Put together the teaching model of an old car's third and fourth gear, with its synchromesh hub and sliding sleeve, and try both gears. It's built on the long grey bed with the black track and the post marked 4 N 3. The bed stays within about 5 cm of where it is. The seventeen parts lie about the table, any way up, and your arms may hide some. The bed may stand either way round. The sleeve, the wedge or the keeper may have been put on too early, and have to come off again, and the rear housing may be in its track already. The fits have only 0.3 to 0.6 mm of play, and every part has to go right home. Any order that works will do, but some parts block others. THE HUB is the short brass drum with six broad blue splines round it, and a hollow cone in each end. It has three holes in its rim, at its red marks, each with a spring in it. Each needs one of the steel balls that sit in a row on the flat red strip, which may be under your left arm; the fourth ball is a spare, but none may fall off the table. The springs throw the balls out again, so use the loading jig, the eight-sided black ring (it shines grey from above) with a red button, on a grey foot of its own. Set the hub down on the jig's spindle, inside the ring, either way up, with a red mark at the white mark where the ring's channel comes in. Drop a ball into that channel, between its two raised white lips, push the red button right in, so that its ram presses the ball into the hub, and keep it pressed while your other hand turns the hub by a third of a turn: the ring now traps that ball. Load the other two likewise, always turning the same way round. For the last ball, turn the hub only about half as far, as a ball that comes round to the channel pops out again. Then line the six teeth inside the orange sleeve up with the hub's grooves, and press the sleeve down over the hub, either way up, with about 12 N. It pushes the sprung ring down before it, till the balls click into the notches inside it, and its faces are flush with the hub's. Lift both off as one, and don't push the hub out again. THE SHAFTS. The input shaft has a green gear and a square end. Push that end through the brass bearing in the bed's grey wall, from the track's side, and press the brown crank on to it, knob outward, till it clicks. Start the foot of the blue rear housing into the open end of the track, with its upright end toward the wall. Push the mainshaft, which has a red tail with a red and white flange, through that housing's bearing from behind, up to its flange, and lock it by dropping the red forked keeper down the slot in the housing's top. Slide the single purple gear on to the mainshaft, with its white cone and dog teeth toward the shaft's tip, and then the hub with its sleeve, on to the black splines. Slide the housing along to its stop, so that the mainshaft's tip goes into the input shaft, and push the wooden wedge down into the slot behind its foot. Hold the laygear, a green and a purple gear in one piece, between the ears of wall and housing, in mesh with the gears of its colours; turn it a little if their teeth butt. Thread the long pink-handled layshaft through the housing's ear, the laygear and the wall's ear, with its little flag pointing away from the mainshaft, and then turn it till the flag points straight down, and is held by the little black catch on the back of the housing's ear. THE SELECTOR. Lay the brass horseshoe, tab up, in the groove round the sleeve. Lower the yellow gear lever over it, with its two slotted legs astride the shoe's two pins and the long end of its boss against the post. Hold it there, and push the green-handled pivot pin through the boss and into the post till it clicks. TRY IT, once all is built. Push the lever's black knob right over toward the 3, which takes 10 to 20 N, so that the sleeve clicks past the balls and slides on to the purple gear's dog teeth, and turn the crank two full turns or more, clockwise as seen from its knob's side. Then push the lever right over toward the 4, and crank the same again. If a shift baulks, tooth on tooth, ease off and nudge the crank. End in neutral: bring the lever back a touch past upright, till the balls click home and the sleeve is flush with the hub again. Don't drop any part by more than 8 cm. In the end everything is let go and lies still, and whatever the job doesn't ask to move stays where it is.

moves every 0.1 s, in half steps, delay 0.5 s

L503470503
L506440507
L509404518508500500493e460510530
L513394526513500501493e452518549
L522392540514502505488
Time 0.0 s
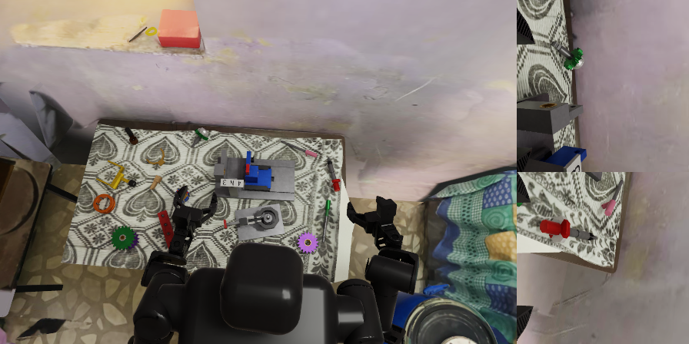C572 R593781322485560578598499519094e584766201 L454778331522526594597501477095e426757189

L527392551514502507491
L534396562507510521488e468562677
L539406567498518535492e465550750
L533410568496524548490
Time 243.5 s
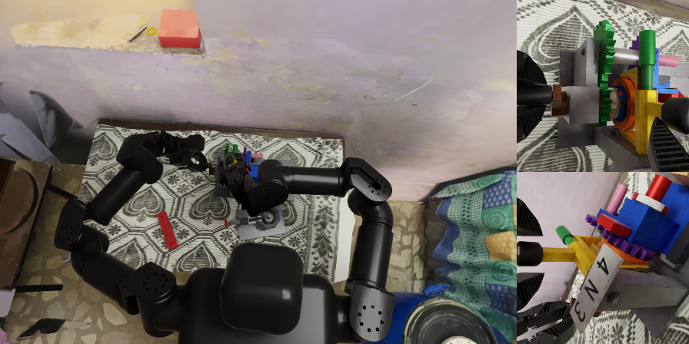C572 R478759348479570568413518454037e574710303 L453783348547588498496500400021e385725274

L501530489
L501532498
L501532506
L502530516
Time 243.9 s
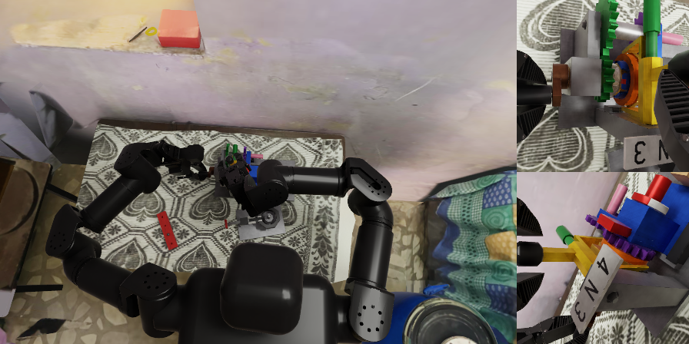C572 R478759348478571568413517454037e574709303 L453786341547588497496499400021e382725269

L501528522e517528512
L501520529e520528516
L502514533
L502504534
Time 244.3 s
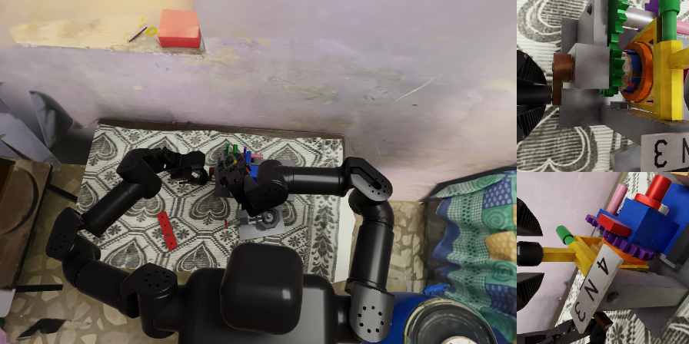C572 R478759348479570568413518454037e574708303 L453793340547588498496500400021e383727268

L501496537
L500496525
L501488522
L501484522
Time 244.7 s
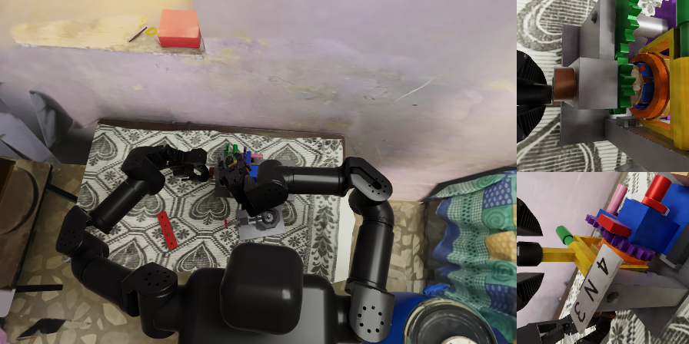C572 R478759348479570568413518454037e574708303 L454797346547588498496500400021e386731271

L500480525
L500484518
L499482515
L501480512
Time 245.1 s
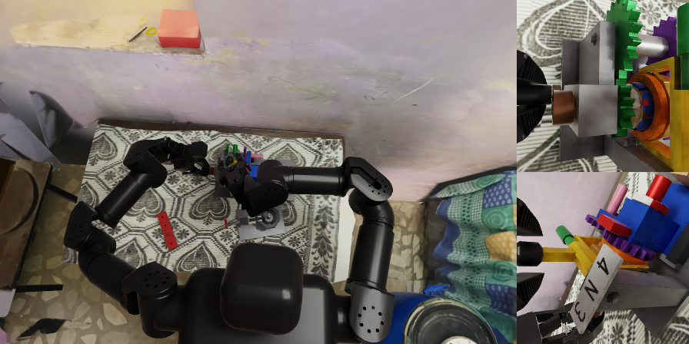C572 R478759348479570568413518454037e574708303 L454797350547588496495498400021e389732275

L501478512
L501476512
L500474510
L500474508
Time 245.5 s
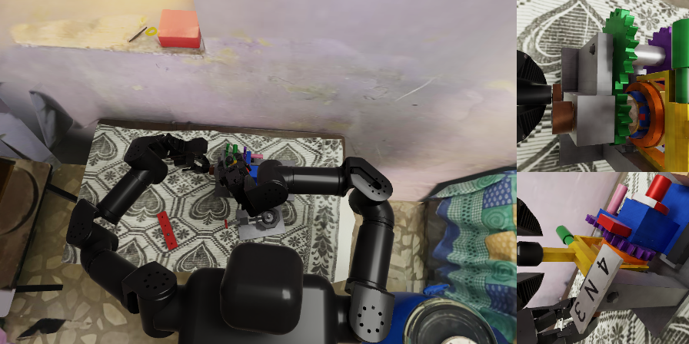C572 R478759348479570568413518454037e574708303 L454796352547588496495498400021e390732277

L501480506
L501486504
L500488502
L500488502
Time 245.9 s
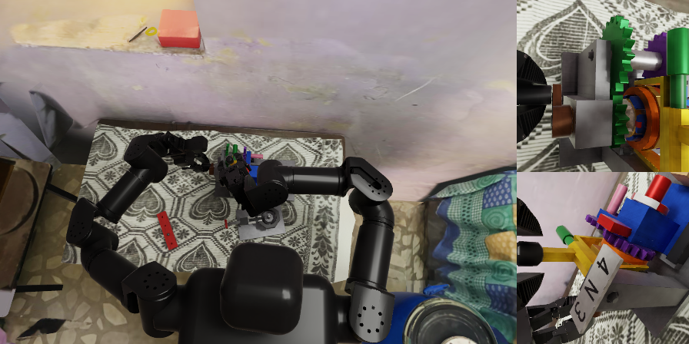C572 R478759348479570568413518454037e574708303 L454794354546589497496499400021e390732277

L500488502
L502492501
L502496500
L502498500
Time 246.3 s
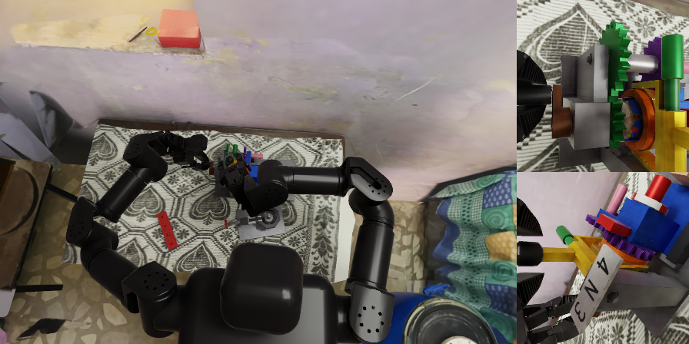C572 R478759348479570568413518454037e574708303 L454792354546588497496499400021e390731278

hold
hold
hold
R500500500500500500463
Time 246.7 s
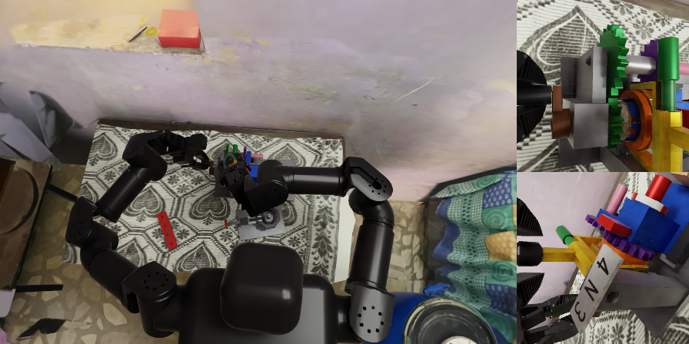C572 R478759348479570568413518454037e574708303 L454791354547588498496499400021e390731278

R500500500500500500463
R500500500500500500472
R500500500500500500476
R500500500500500500476
R500500500500500500476
R504498499500500508490
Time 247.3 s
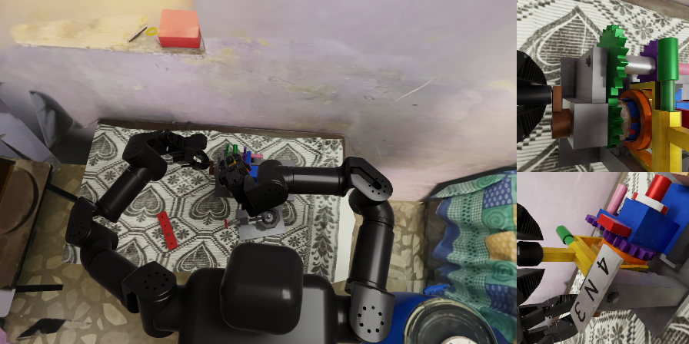C572 R478759348479570568413518454025e574708303 L454791354547588498496500400021e390731278

R508498500500500518490
R510498500499500523490
R510498498499502523490
R510498500501502520490
R510500500500500518490
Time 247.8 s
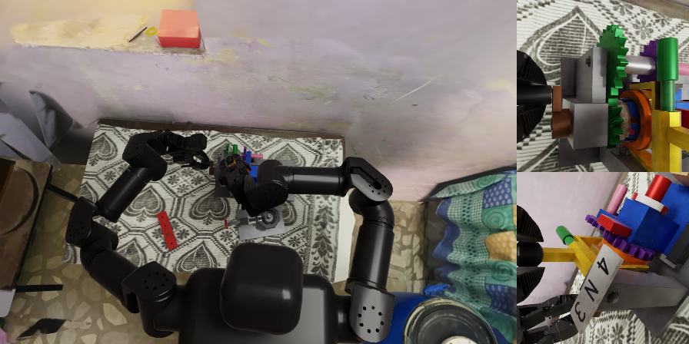C572 R479758348477570568413516454025e576709303 L454791354547588498496500400021e390731278

R513502501501502514490
R517502504502504510490
R520504507501504506490
R523506509501506504490
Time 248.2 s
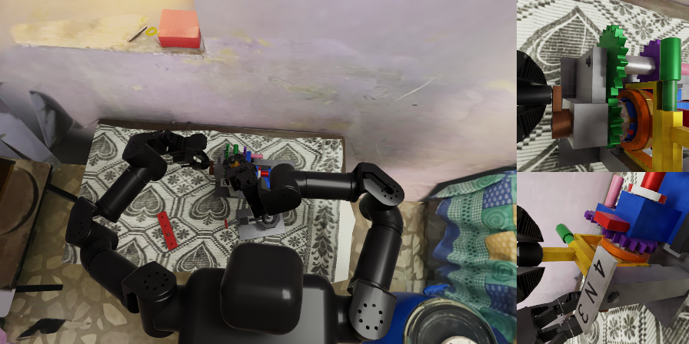C572 R481758348467565568411502455025e584713300 L454791354547588498496500400021e390731278

R521506509
R523506511500504508490
R526506512501504514490
R525508510500506508490
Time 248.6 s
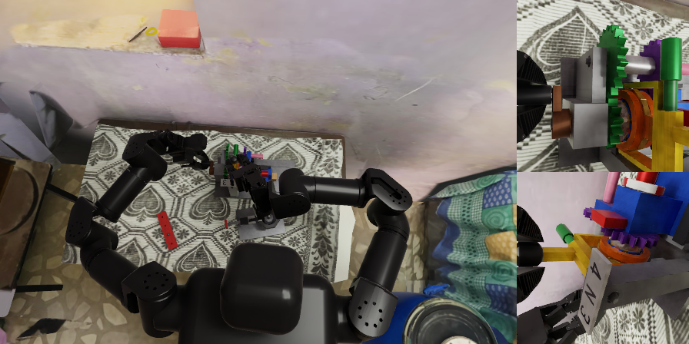C572 R482758348461561569411495455025e590717297 L454791354547588498496500400021e390731278

R521506509499506504490
R516504508500504506490
R512504505500504508490
R509502504500502506490
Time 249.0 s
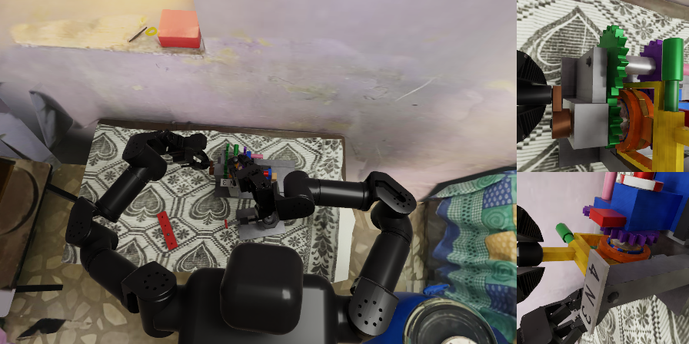C572 R483758348456558569412488454026e593719295 L454791354547588497496499400021e390731278

R507502504
R507502504
R509502504
R509502504
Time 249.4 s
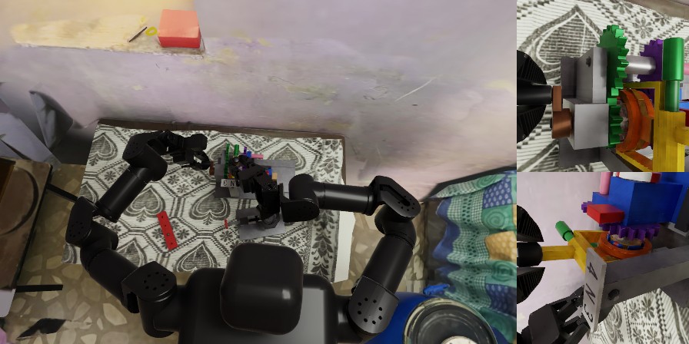C572 R483758347454556569413484454026e596721293 L454791354547588497496499400021e390731278

R507502504
R507502504
R507502504
R509502504
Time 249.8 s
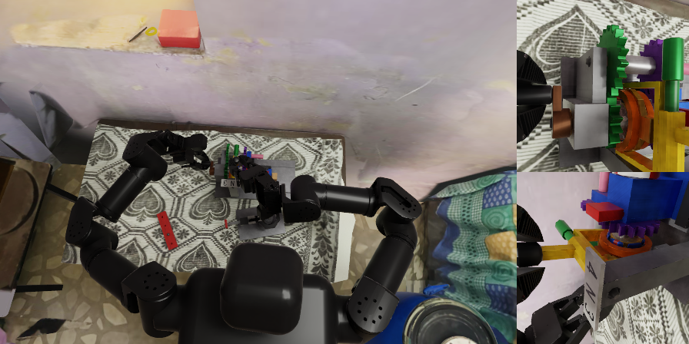C572 R483758347452555569413482454026e595721293 L454791354547588497496499400021e390731278

R509502504
R507502504
R507502504
R507502504
R507502504
R507502504
R501502504499502486490
R495500503500502473490
R488498503500500467490
R486498503500498467490
R491498504499498480490 L498494500
R497498505500500494490 L500486500
R501498504 L500482498
L500480494
R505500505501502506490 L500488494
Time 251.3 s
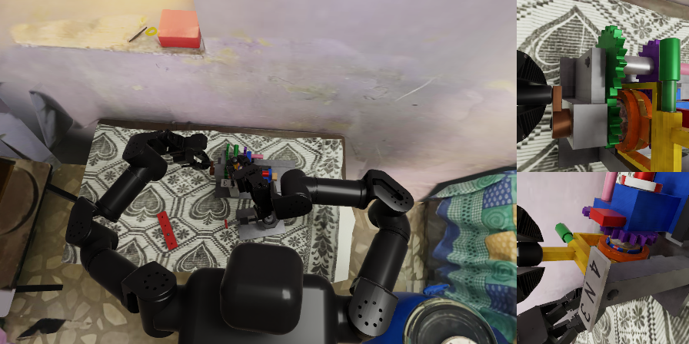C572 R481758347464564568411499454025e589716297 L454791354547588497495499400021e390731278

R512500505503502512490 L499496496
R516502504500504510490
R518504506500504508490
R521504509501504506490
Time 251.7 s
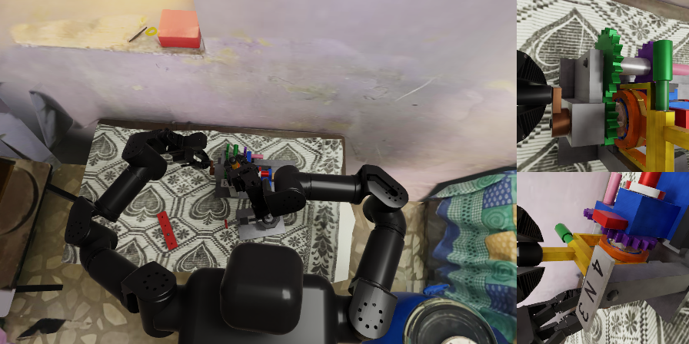C572 R481758347466565567411502454025e586714299 L454788354547588498496500400021e390730278

R523506511501506506490
R521506511500506502490
R526506512500506506490
R528508512501506514490
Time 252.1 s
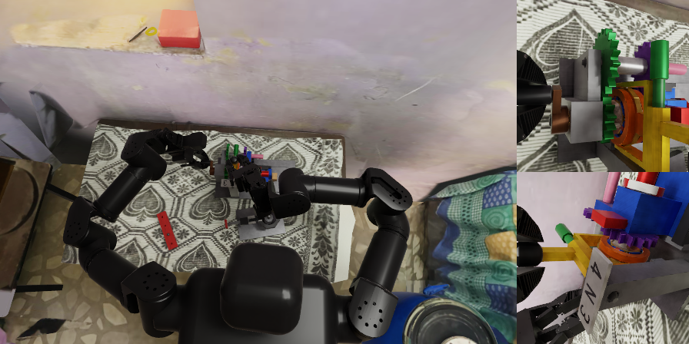C572 R482758347462562568411496454025e589716297 L454787354547588498496500400021e389730277

R523506511501506514490
R516506508500504508490
R510502506500502506490
R505502503500500506490
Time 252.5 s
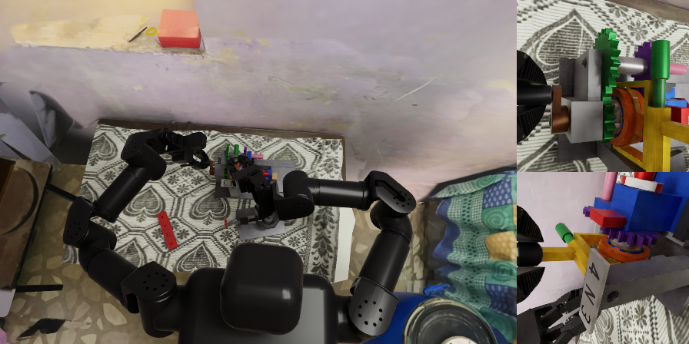C572 R483758347458560568412491454025e593719295 L454787354547588498496500400021e389730277

R505502503
R503500503
R503500503
R503500503
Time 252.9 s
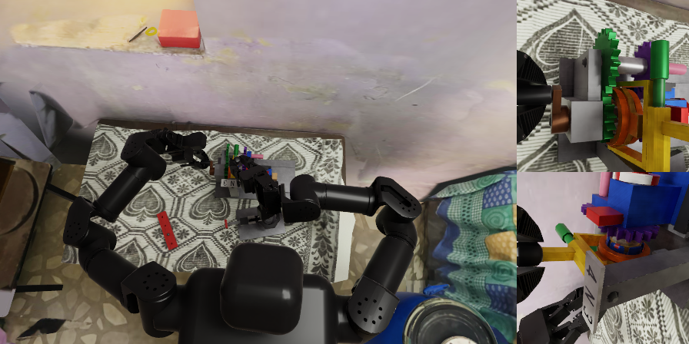C572 R484758347453555569413483454025e597721292 L454787354547588498496500400020e389730277

R503500503
R503500503
R503500503
hold
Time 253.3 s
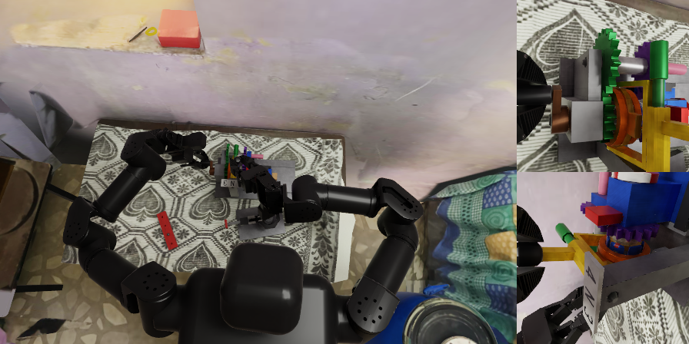C572 R484758347452555569413482454025e598722292 L454787354547588498496500400021e389730277

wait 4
R498500500500500498514
R496498499499500496514
R496498499501500496512
R493496496501496498505
R490498492 L500488492
R492500492 L501474485
R491500490 L500472473
R491500490 L498478467
R492500492 L497490464
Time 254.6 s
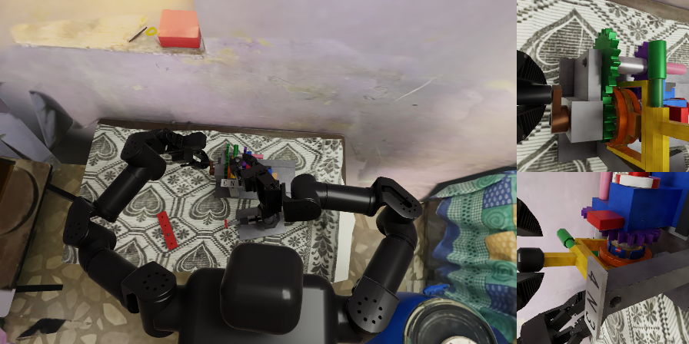C572 R485758349454556569412484455037e597721292 L454787354547588498496500400021e389729277

R495500495 L497498464
R497500497 L498510466
L498516467
L498524476
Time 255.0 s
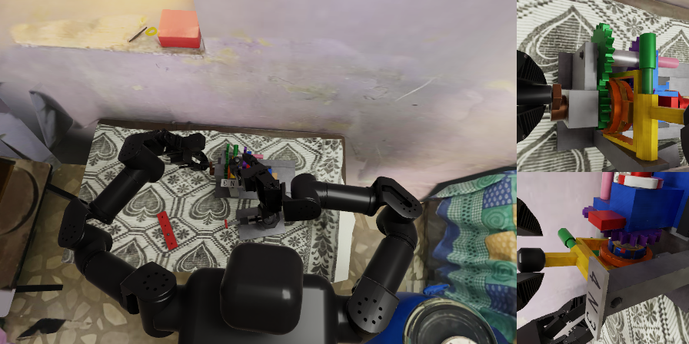C572 R485758348454556569412484455038e597721292 L454783349547588497496499400021e386727275

L499530480
L498534490
L499538496
L500540506
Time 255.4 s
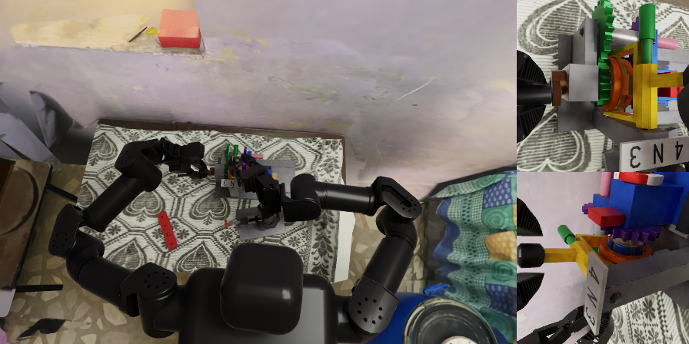C572 R484758348453556569413484454038e597721292 L454784342547588497496499400021e383726270

L499538515
L500532525
L499526531
L501516537
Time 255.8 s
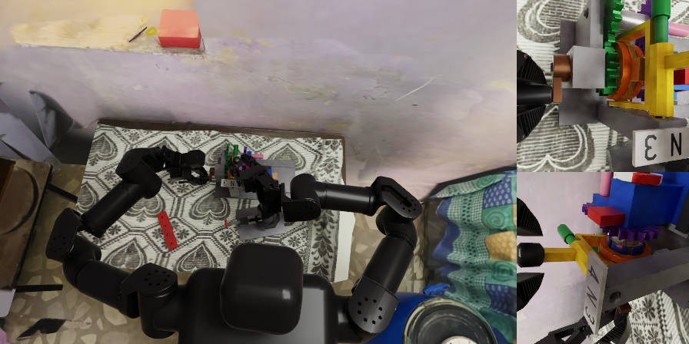C572 R484758348453556569413484454038e596721292 L453790339547588498496500400021e382727268

L501508539
L500496541
L500488541
L501476537
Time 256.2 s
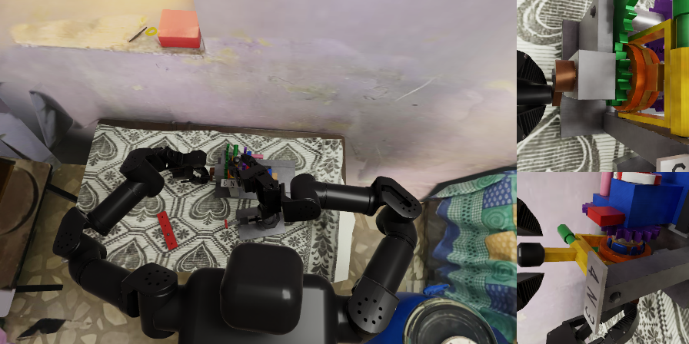C572 R484758348453556569413484454038e596721292 L454796343547588497496499400021e385730270

L500468535
L500460525
L500456516
L499454502
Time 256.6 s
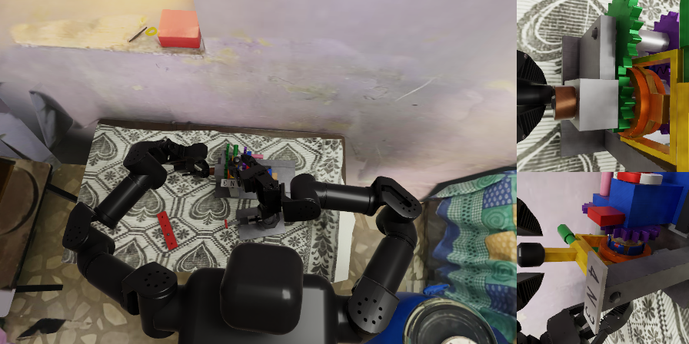C572 R484758348453556569413484454038e596721292 L454797349547588496495498400021e389732275

L500456490
L499464480e485496483
L498472474e485496479
L498484467
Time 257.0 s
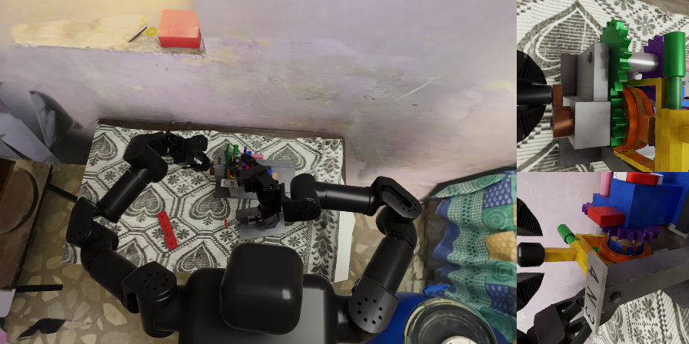C572 R484758348453556569413484454038e596721292 L454791354547588497496499400021e390731277

L497490464
L497502464
L498510466
L499518469
